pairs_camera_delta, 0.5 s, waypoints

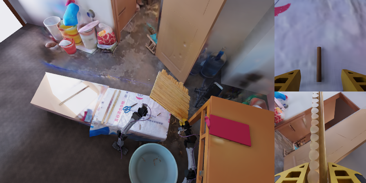R 440 277 1304, -38 -92 12, 52 -32 -79, 17. L 76 211 1543, 27 -20 94, 92 34 -20, 47. Camera 1772, 0 -53 -85

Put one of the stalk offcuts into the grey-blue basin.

R: position x=+0 y=+0 z=+0 rotation rx=-0.1 ry=+0.0 rz=+0.0 grip=-17 | L: position x=+8 y=+2 z=+34 rotation rx=+0.4 ry=+1.0 rz=-0.1 grip=-1
